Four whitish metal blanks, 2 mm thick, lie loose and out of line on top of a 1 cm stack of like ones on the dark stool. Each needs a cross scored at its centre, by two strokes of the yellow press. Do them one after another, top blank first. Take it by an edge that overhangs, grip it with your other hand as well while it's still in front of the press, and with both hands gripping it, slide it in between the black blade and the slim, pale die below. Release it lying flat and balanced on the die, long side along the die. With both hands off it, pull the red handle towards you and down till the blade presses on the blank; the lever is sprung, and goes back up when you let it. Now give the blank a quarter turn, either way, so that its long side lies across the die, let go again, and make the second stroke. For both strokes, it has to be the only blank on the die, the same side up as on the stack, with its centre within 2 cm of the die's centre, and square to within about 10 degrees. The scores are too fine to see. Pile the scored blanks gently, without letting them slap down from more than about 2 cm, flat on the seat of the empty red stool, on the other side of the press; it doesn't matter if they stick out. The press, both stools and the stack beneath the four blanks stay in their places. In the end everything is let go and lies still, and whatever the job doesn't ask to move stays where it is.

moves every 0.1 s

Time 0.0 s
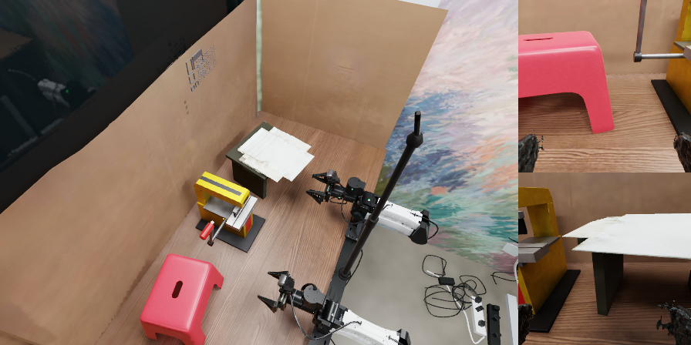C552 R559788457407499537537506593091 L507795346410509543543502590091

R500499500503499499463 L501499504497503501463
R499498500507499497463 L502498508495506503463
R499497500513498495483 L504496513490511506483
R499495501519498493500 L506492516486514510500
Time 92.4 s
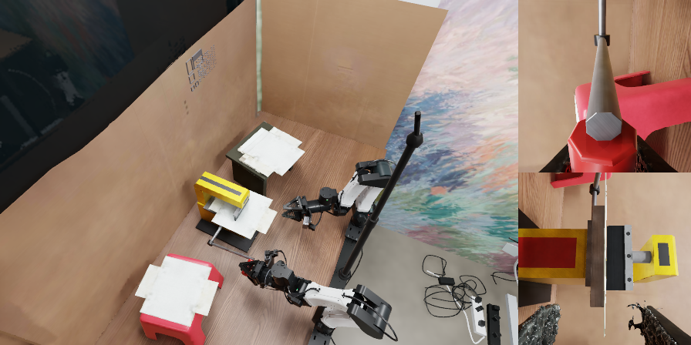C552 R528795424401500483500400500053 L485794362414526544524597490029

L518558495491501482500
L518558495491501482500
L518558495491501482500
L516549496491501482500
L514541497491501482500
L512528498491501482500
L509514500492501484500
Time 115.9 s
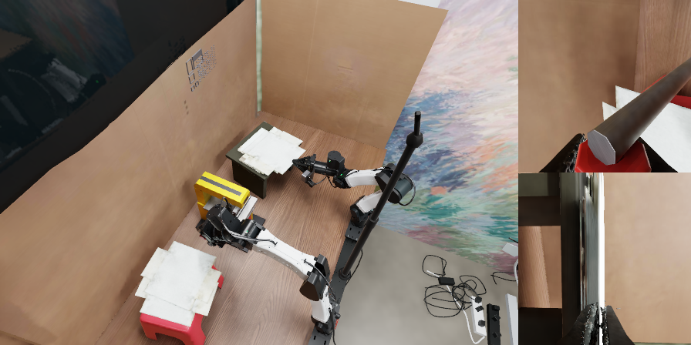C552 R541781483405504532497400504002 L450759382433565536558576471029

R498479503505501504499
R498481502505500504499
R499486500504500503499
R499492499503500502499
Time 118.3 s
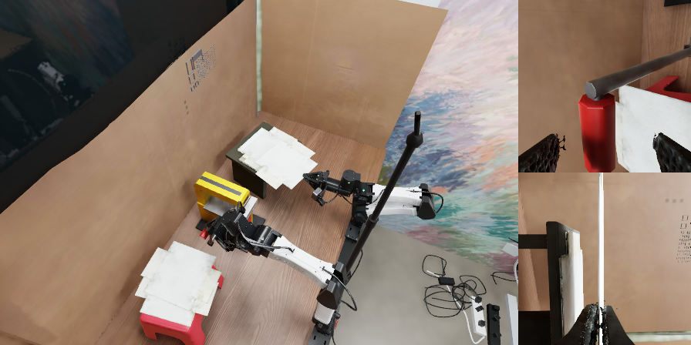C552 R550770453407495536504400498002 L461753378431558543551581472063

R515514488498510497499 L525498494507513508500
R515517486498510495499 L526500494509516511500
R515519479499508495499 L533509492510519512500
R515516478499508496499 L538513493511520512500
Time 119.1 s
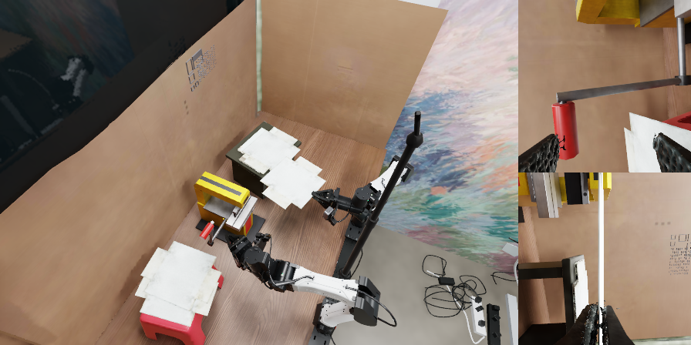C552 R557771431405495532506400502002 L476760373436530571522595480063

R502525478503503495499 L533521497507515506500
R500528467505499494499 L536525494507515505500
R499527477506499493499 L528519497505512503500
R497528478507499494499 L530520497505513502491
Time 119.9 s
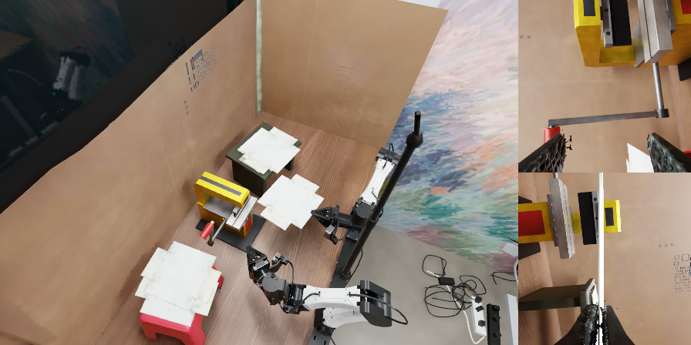C552 R554776410403496526506400507002 L494774369453509588503600492055

R488535470508493495499 L544530495506515499500
R492531479509494495499 L533521497504512498500
R491529480509493495499 L531519497504511496500
R491526481508493495499 L530516497504510498500
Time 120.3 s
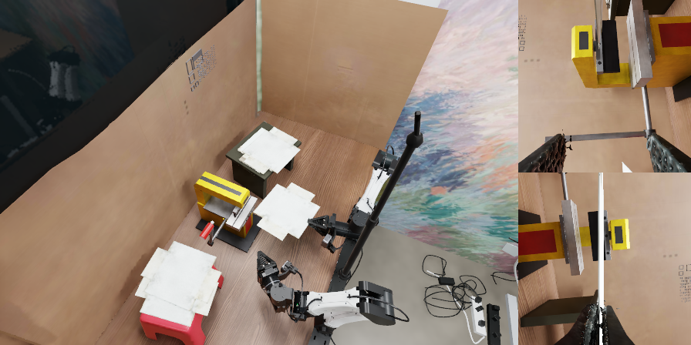C552 R550781403403496522506400507002 L503780367463504593499600496055

R490528480510493495499 L530518496503509497500
R490524482508494496499 L526517497502508496500
R491521485508494496499 L522513497502506497500
R493517489508495496499 L517510498502505497500
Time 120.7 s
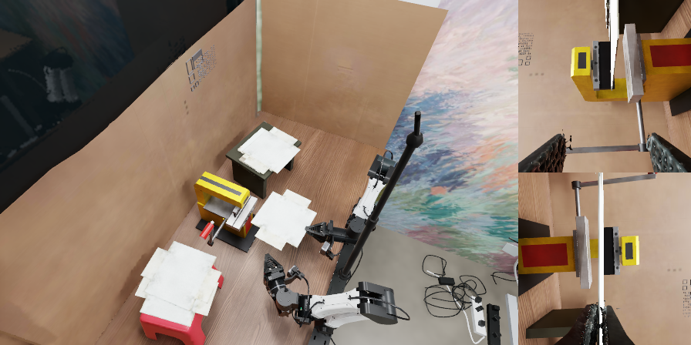C552 R548786398401497517504400504002 L510783367470502595498600498055

R493513491506496497499 L514510497502504497500
R493513491506497497499 L513510497502503497500
R492514491506497497499 L513512497501503495500
R492513490505497497499 L512513497501503494500
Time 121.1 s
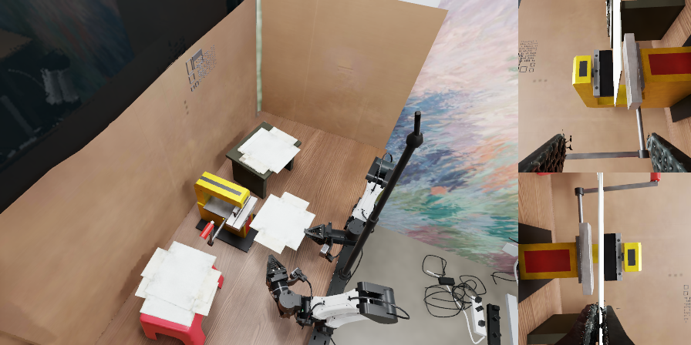C552 R547787396401497515504400503002 L513785366473500596497600499055

R492513491505497497499 L512511497501502496500
R493512492505497497499 L511510497501502496500
R495511494505497497499 L509508498501501496500
R496510496505498497499 L507506498501501497500
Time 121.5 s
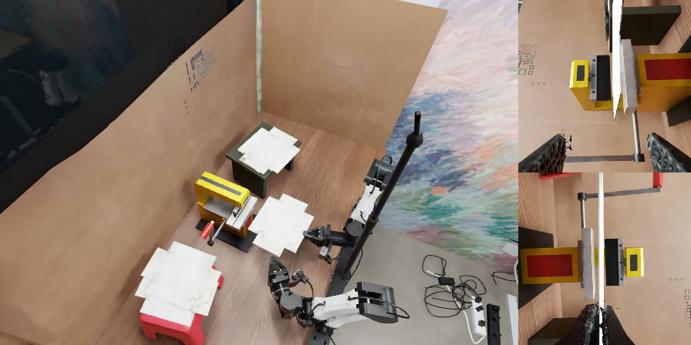C552 R546788394401497514503400503002 L514786366474500597498600499055

R496509497504498498499 L506505498501501497500
R496509497504499498499 L505506498501500497500
R497510498505499497499 L504507498501500496500
R497511498506499497499 L503507498501500495500
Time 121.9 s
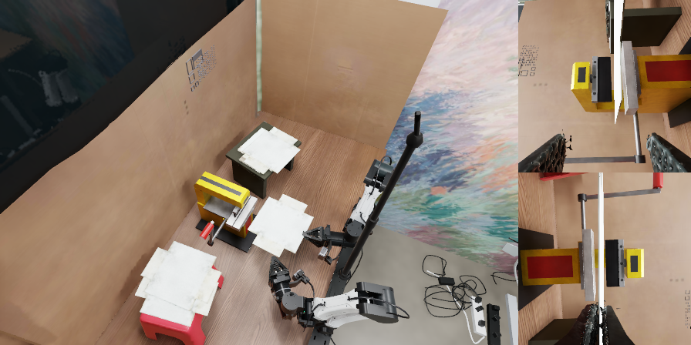C552 R546788394401497514503400503002 L515786366475499597498600500055

R498508499504499498499 L502505498500500496500
R498506499503499498499 L502503499
R499502499 L502501500
R500501500
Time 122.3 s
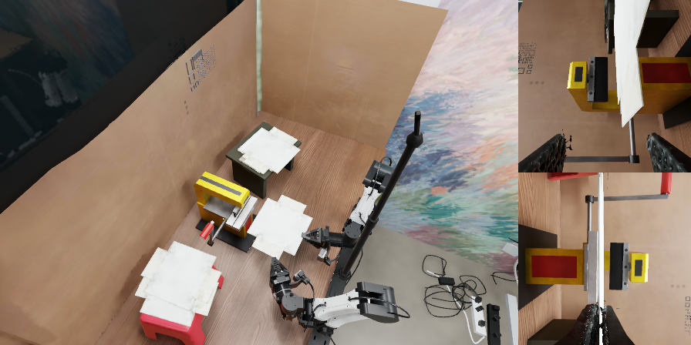C552 R545791393401499512501400498002 L516787365475500597501600500055

hold
hold
hold
hold
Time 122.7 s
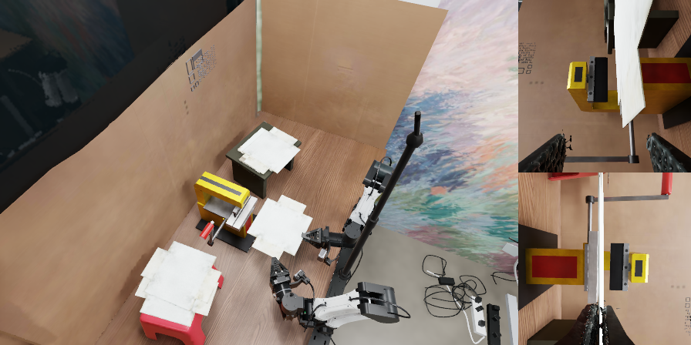C552 R545791393401499512500400498002 L516787365475500597501600500055

hold
R500498501
hold
hold
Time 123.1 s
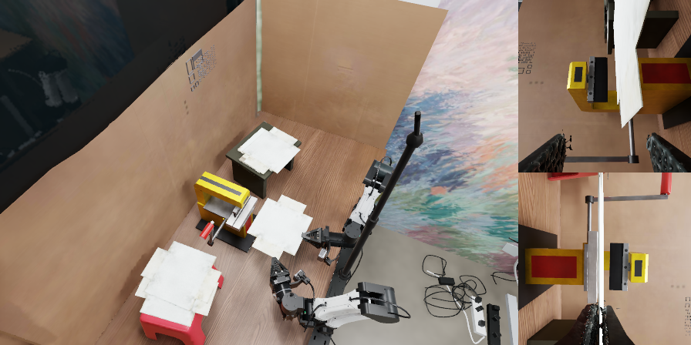C552 R545791393401499512500400498002 L516787365475500597502600500055

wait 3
L496503503500499501500
L492506507500498501500
L487511516
L484515524500497499500
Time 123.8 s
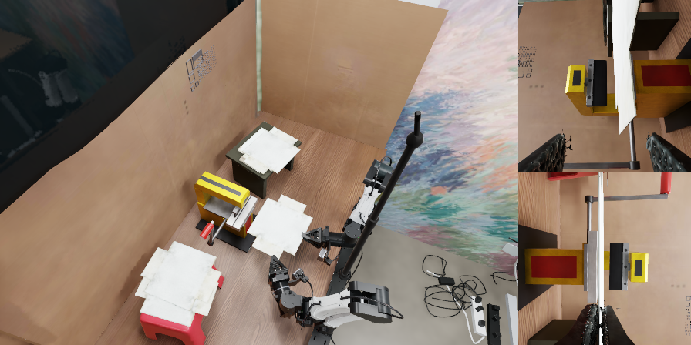C552 R545791393401499512501400499002 L515789369477500597500600500055

L483513528500497499500
L482509529500496499500
L485501525501496501480
L485494521501497503480
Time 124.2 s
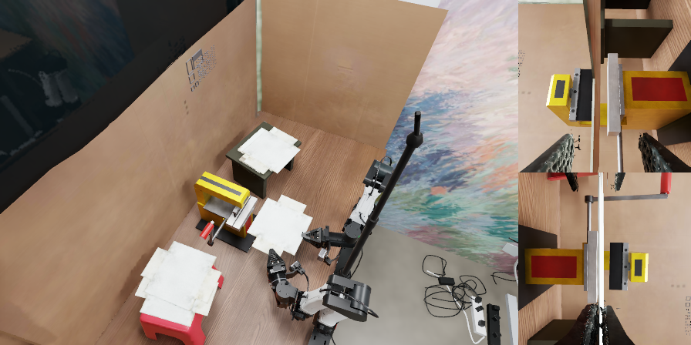C552 R545791393401499512501400499002 L514794378479501598503600499040

L487492513501497503460
L488492507501497503465
L490493504501497503486
R501498499 L491497502500497502500
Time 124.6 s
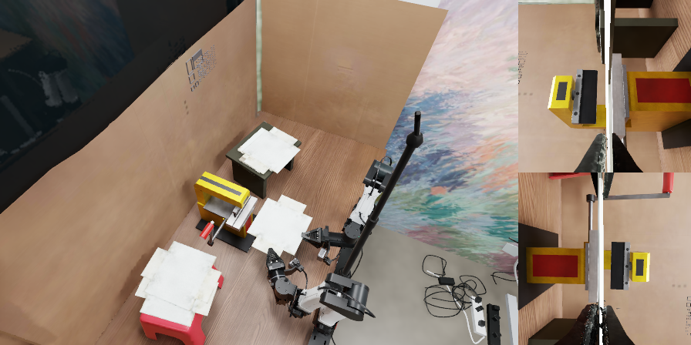C552 R545791394401500513500400498002 L513793380479500598502600500002

R493498500500498501499 L484497504500497502500
R484498501500496501499 L476497507500497502500
R478499504500496501499 L469498509500496501498
R475500503500495500499 L467499510500496501498
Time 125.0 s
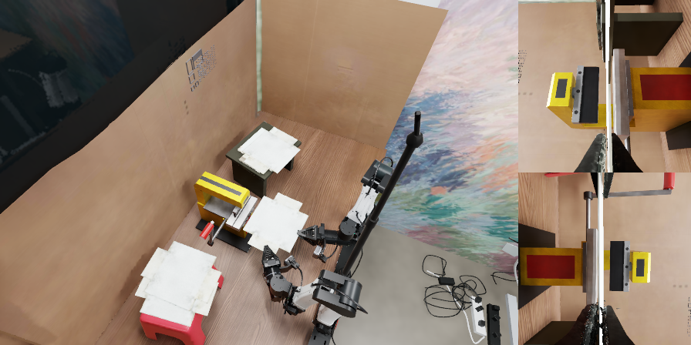C552 R541791396401499512501400499002 L509792383479500598501600500002

R469500505500495500499 L462499513500496501498
R464499508500495500499 L457499515500496501498
R461499509500495501499 L454498516500496501498
R461499509500495501499 L453497517500496501499
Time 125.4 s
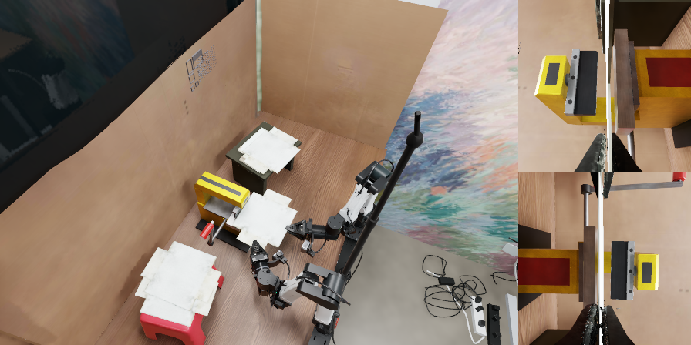C552 R530791402401499512500400499002 L498792388479500598501600500002

R468500506500495500499 L461498513500496501498
R468500506500495500499 L461499513500496501498
R465500507500495500499 L458499514500496501498
R468501506500496500499 L461499513500496501498
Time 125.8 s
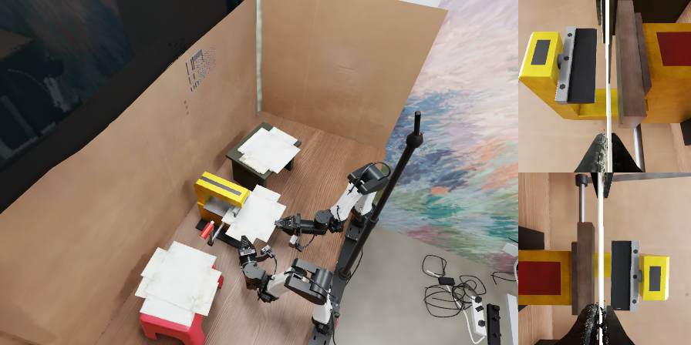C552 R518790407401499511501400499002 L487792393479500598501600500002

R469502506500497500499 L462500512500496501499
R467503508 L460501513500496501498
R470506507 L463503512501496501498
R476508505500498499499 L469505509501496501498
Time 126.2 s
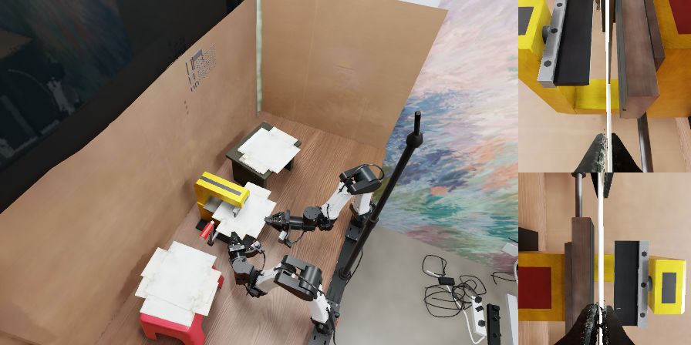C552 R507791412401499511501400499002 L476793398478500598501600500002

R485511501 L477508505500496500499
R490512500499499500499 L482507502500496501499
R494510498499499500540 L486504501501496501540
R495507497500499499540 L488502500501497501540
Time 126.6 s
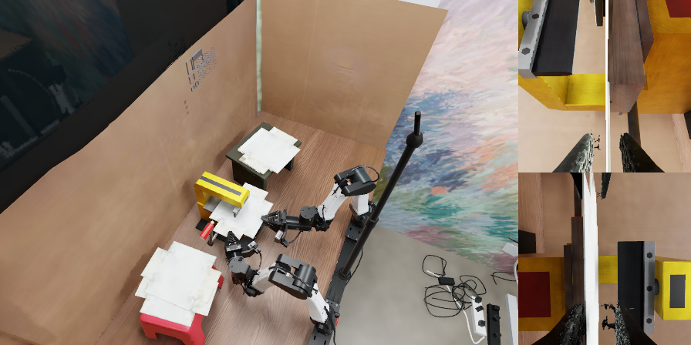C552 R504791413401496511504400501029 L473796399477501597502600499030

R497510498500499497540 L491499501501498501540
R501519499501499494524 L493497501501499501523
R512521500501501494500 L496497491501499501513
R523521501502502494493 L500497482
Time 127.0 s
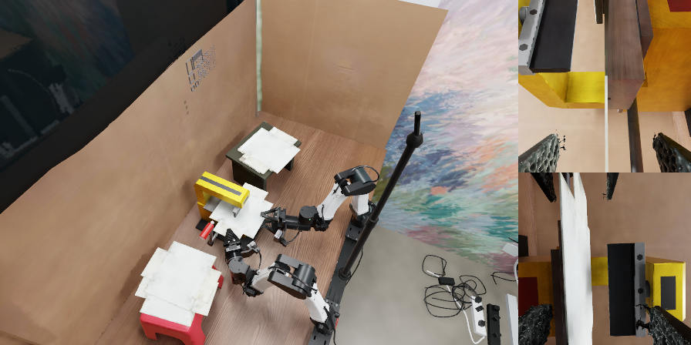C552 R504790413401495511505400501061 L472796398475500597501600500063

R534521499502505494490 L503494473499497500500
R541516494501506495495 L508493468497496498500
R534513484500510496500 L510479474496494500500
R526514477500513495500 L509469481495492502500
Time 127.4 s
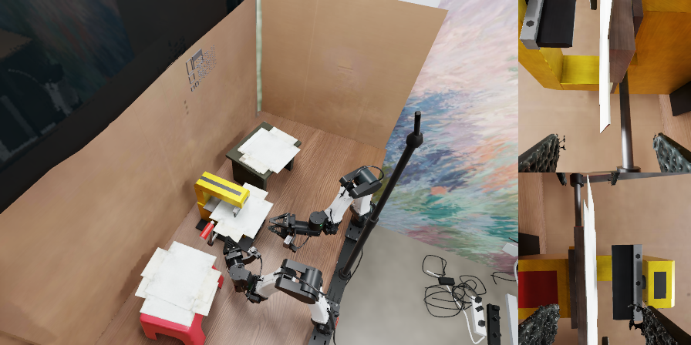C552 R514791405401496513504400501054 L473795390470507595507600495063

R517514484501513495500 L506473487496493504500
R511514484501515496500 L502474488495491504500
R510516480501516495500 L500479489493489500500
R510519474501515494500 L500475489493489501500
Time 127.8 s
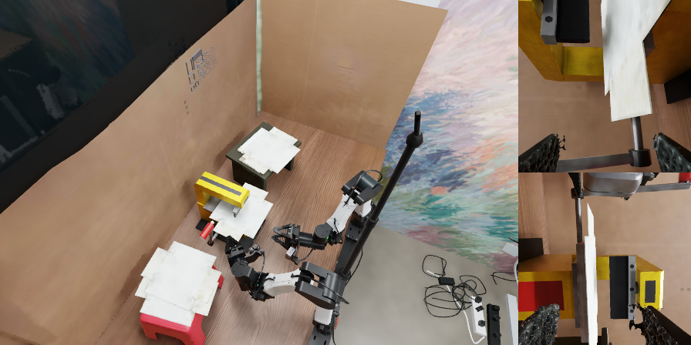C552 R517790394402497521504400501054 L474790387462516591513599488063

R510516478501514496500 L497462488492486503500
R509515483501513497500 L493456487491483502500
R508517493502510496500 L489444487490480503500
R507517500502508496500 L487438486490478504500
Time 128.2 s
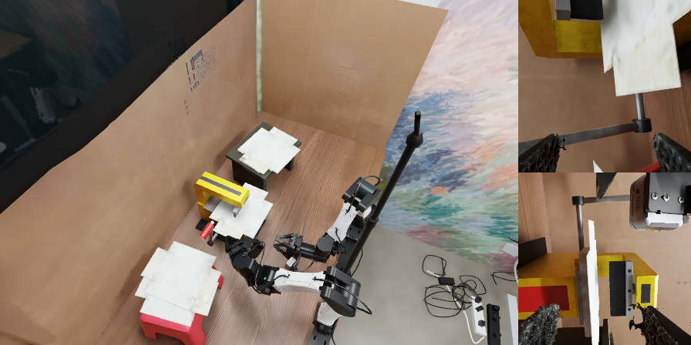C552 R518790387405497530504400503054 L474782382450532581524595478063

R505517505502506496500 L486440484490478503500
R504517503503504496500 L486442483490478501500
R504518501503502496500 L486445483490479499500
R503517500503501496500 L486446484491479498500
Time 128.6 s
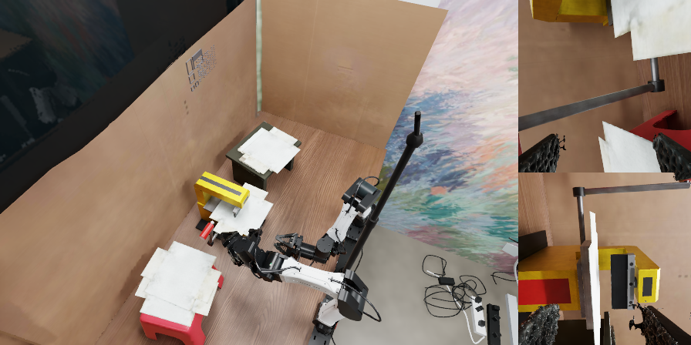C552 R518790388406497533504400502054 L471770378439546565534589469063

R503514500503501496500 L484449486493479497500
R502509501 L481457490494479495500
R502505501 L476470494494481492500
R501503501 L473476498495482491500
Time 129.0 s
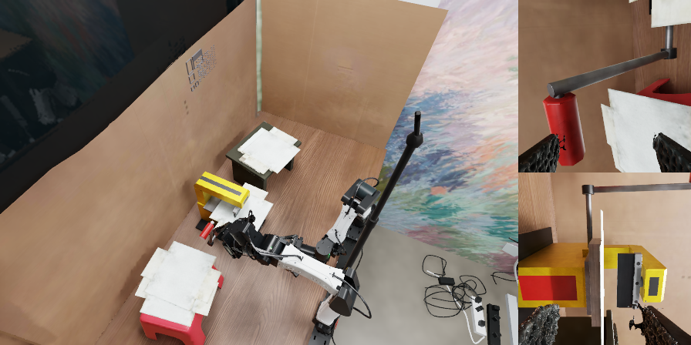C552 R519793388406499534501400501054 L466756375433560545549580466063

R501503501 L471483503498485493500
R501502501 L472490508500489496500
R501502501 L476499510502493498500
R501502501 L480505510502496499500
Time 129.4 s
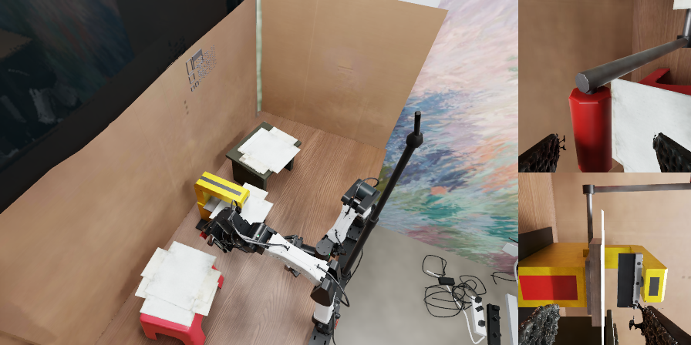C552 R519794388406500534501400501054 L458755377433565536557576469063

L485505510502498500500
L487502510
L490498509
L492498508502499501465
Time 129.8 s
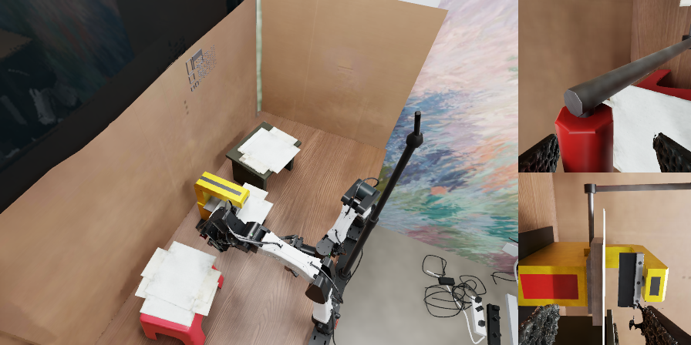C552 R519794388406500534500400500054 L454758378433566535558575469054

L492498508503499501465
L492499508503499501484
L493504507
L492506508
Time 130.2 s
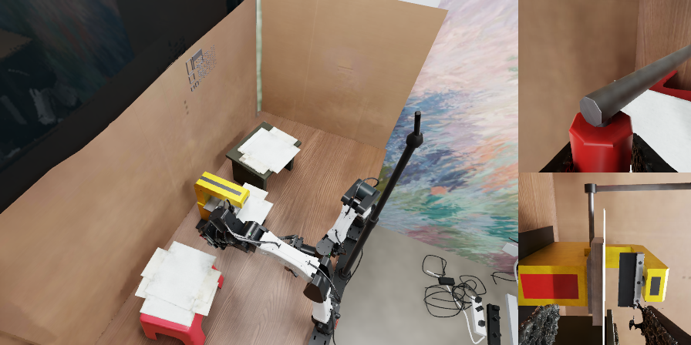C552 R519794389406500534500400500054 L452758379432564535557577471029

L494505507
L496503506
L498501505
L498501505
